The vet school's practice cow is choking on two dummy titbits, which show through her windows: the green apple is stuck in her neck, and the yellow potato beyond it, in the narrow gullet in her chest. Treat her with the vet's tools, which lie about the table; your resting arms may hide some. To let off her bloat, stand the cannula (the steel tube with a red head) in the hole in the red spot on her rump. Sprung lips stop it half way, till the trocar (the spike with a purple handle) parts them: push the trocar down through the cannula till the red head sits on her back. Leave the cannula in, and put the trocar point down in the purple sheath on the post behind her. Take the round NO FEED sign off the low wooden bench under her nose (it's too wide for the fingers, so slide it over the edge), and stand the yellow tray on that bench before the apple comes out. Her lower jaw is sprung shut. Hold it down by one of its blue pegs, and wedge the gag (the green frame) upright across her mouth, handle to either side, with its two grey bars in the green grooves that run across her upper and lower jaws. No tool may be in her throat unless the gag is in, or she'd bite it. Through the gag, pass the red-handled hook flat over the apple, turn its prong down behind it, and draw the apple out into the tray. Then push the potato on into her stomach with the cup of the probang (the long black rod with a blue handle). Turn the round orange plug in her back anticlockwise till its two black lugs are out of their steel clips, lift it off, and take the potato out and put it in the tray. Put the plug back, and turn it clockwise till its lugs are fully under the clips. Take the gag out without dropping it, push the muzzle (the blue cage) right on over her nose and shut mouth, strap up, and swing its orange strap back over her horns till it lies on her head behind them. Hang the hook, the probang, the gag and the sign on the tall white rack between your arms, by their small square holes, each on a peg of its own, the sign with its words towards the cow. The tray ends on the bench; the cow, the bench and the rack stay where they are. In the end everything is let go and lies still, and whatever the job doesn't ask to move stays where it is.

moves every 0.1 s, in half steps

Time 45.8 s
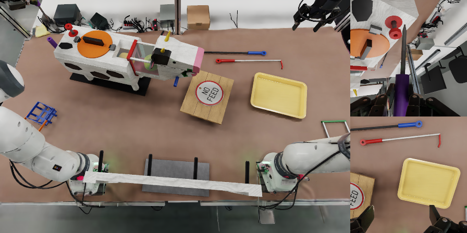C569 R640652403495600492600505494084e638594290 L354628432574554540462485591022e368600306

L562464524482492466490
L546480514482494474490
L534484506484494478490
L520488498486496484490
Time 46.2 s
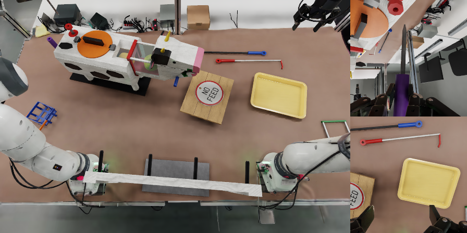C569 R640652403495600492600505494084e638594290 L363624437580546540459493591022e369601308

L510502494486496488490
L502514490488496492490
L500520490488498492490
L500524490488498492490
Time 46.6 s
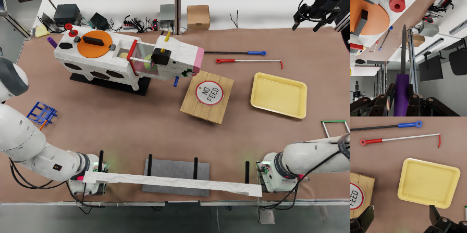C569 R640652403495600492600505494084e638594290 L364625437580544540458495591022e369601308

L500524490490498494490
L500526490490498494490
L500520490492498496490
L500516492494498496490
